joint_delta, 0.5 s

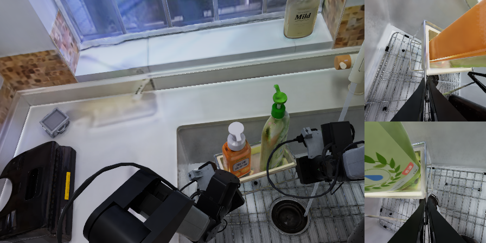R joints -1 120 51 7 -18 -5, 406 -201 -54, 44 31 -84, 21 -95 -23, 7. L joints -39 123 46 29 -10 -59, 356 -1 -50, 62 -28 -74, 22 -84 50, 7. Camera -3 6 772, 59 11 -80, -2 -99 -16

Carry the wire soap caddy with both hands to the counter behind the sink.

R500483498501502497493 L501486498502493504493
